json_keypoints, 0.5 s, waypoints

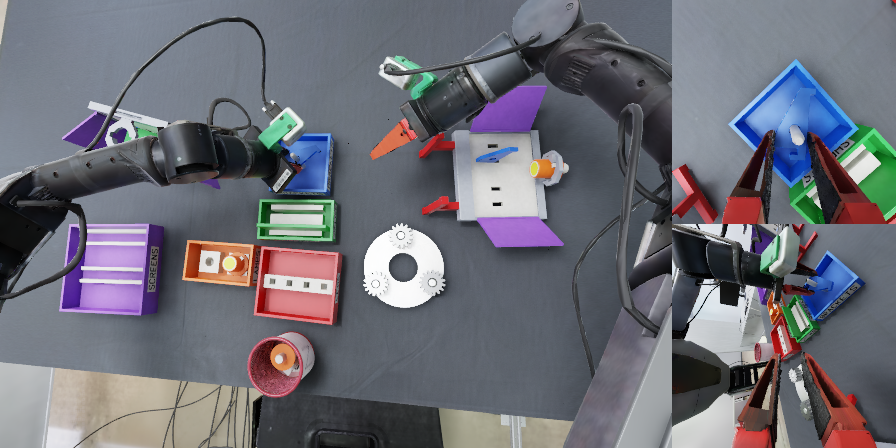R 469 -179 166, -36 81 -47, 43 -30 -85, 20. L 495 -2 55, 24 -26 -93, -74 -67 0, 32. Camera 297 -210 676, 13 19 -97, 1 -98 -19
{"right": {"points": [511.8, -276.5, 221.7, 460.5, -173.3, 182.8, 477.9, -185.2, 148.7]}, "left": {"points": [466.3, 28.9, 167.0, 476.1, -19.7, 54.7, 514.4, 14.9, 54.9]}}

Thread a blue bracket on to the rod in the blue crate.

{"right": {"points": [511.9, -276.3, 221.6, 460.3, -173.0, 183.2, 478.1, -185.3, 148.2]}, "left": {"points": [466.1, 29.3, 131.1, 487.3, -9.4, 19.0, 502.2, 4.0, 19.0]}}
